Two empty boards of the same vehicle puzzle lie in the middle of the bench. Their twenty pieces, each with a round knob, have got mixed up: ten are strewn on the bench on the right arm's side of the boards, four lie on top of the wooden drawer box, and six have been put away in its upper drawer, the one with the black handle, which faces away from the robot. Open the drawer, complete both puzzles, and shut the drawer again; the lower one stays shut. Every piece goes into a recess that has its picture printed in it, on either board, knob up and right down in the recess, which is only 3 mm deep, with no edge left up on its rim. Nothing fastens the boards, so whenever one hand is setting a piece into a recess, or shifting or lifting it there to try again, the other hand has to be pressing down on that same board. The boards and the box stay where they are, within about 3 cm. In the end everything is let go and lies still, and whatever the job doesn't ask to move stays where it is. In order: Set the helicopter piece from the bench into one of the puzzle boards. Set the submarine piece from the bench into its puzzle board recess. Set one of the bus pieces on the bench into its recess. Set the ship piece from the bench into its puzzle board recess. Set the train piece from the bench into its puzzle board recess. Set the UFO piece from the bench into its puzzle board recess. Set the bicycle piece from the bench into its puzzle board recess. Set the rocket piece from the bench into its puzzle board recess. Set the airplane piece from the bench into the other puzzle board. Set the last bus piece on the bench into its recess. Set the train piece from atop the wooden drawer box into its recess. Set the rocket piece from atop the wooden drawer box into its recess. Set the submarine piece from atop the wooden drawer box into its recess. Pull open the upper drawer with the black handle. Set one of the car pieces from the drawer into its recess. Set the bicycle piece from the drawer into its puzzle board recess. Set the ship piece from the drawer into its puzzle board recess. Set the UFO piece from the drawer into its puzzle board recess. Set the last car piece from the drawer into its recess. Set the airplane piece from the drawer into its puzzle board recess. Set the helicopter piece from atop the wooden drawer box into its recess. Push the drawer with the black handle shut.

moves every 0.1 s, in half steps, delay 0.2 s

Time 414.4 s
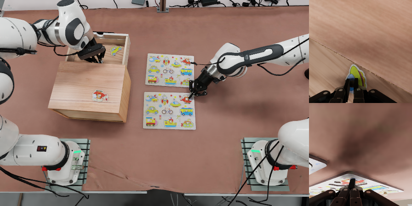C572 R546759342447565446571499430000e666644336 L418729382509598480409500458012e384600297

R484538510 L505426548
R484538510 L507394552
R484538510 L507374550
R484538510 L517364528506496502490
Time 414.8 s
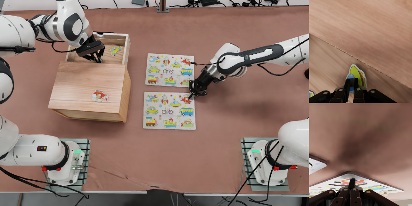C572 R546759342447565446571499430000e666644336 L418723385510597478409499458012e383600296

R484538510 L528360509506492502490
R484538510 L559382478506486502490
R484538510 L589406454506478504490
R484538510 L612438439506474504490
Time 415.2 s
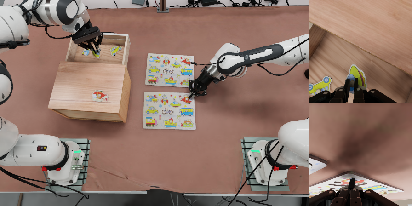C572 R546759342447565446571499430000e666644336 L420708389511597477409500458012e384599295

R484538510 L620462429506474504490
R484538510 L618478425506472504490
R484538510 L612484425508472504490
R484538510 L608486429510470504490
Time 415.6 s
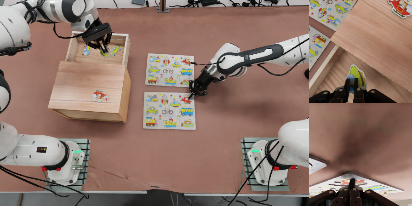C572 R546759342447565446571499430000e666644336 L436700382512597477414499450012e386597290

R484538510 L606484429510470504490
R484538510 L606482429510470502490
R484538510 L608482431510470502490
R484538510 L606482431512470502490
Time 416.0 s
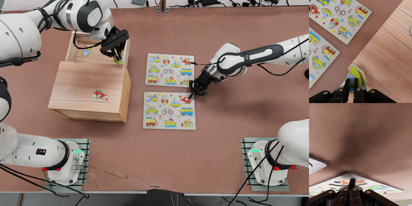C572 R546759342447565446571499430000e666644336 L454701371514597478420498441012e389596286

R484538510 L608482431512470502490
R484538510 L608484431510470502490
R484538510 L608486433510472502490
R484538510 L608498437510472500490
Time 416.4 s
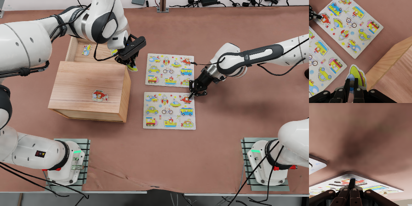C572 R546759342447565446571499430000e666644336 L473701360515597480428497431012e393596283

R484538510 L608512441510470500490
R484538510 L604536447508470500490
R484538510 L601558453508472500490
R484538510 L593580465508472502490
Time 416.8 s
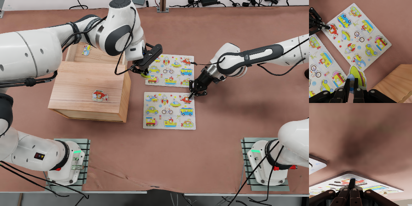C572 R546759342447565446571499430000e666644336 L489702350517597483437497423012e396597283

R484536510 L587594472508474502490
R484536510 L585600474508474502490
R484536510 L585600476508474500490
R484536510 L587598474508474500490
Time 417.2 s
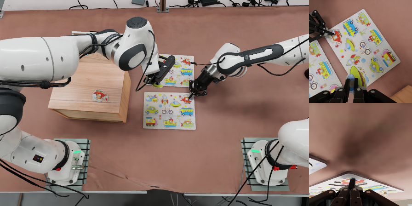C572 R546759342447565446571499430000e666644336 L501715343518597485446497416012e401600289

R484536510 L587594474508474498490
R484536510 L589592478508474498490
R484536510 L591590481508474498490
R484536510 L584584486508476498490
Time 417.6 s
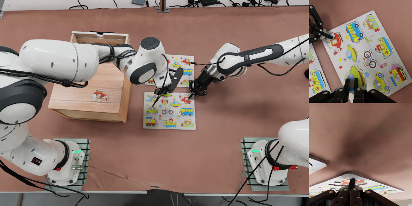C572 R546759342447565446571499430000e666644336 L512732338519597487456496410012e410607297

R484536510 L578578490508478498490
R484536510 L564566498508480496490
R484536510 L554556502508482496490
R484536510 L542542507508486496490
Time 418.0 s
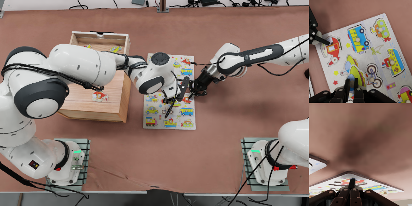C572 R546759342447565446571499430000e666644336 L520747334519598489465496406012e418615302

R484536510 L534530509510488496490
R484536510 L528516509510492496490
R484536510 L526506509510494496490
R484536510 L524498507510496496490
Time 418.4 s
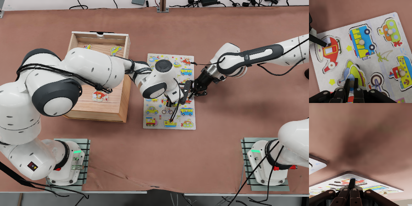C572 R546759342447565446571499430000e666644336 L522756334519598489470495405012e423620304

R484536510 L524492507510496496490
R484536510 L524488507508496496490
R484536510 L524486507508496496490
R484536510 L524484507508496496490
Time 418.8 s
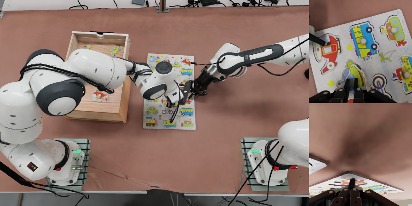C572 R546759342447565446571499430000e666644336 L522758334519598490470496405012e424622305

R484536510 L522484505508496496490
R484536510 L522484505508496496490
R484538510 L522484505508496496490
R484538510 L522484505508496496490
R484538510 L522484505508496496490
R484538510 L522484505508496496490
R484538510 L518486503508496496490
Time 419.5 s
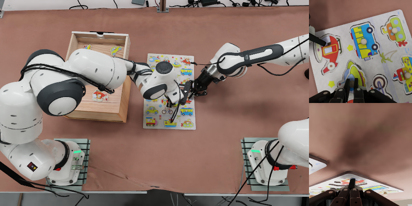C572 R546759342447565446571499430000e666644336 L523758334519598490471496405012e424622305

R484538510 L512490500506498498490
R484538510 L504492500
R484538510 L498494502
R484538510 L496494504
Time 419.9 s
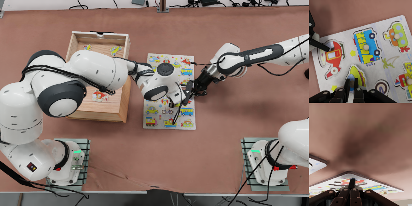C572 R546759342447565446571499430000e666644336 L526757334521598493471499404012e425622304

R484538510 L496494504
R484538510 L496494504
R484538510 L498494502
R484538510 L498494502
R484538510 L498494500
R484538510 L498494500
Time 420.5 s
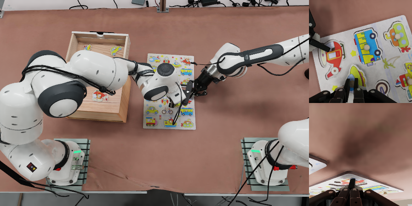C572 R546759342447565446571499430000e666644336 L526757334521598493472499404012e425622304

R484538510 L496494500
R484538510 L496494500
R484538510 L496494500
R484538510 L496494500
R484538510 L496494500
R484538510 L496498502
R484538510 L494504502
R484538510 L494508502
R484538510 L496512500
R484538510 L496512498
R484538510 L498512496
